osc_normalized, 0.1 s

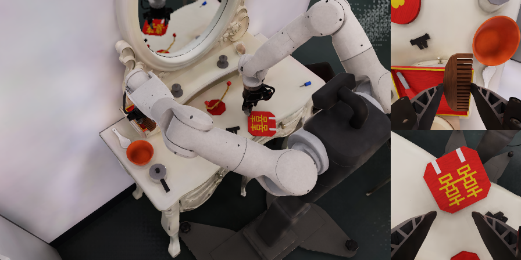R 363 -90 198, -13 -5 -99, -35 94 0, 63. L 561 309 274, 16 -1 -99, -1 100 -1, 43. Camera -124 614 1357, 41 -33 -85, -63 -77 0

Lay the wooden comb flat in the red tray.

[0.000, 0.000, 0.000, 0.000, 0.000, 0.000, -0.55, 0.023, -0.001, -0.001, 0.010, -0.003, -0.010, 0.99]
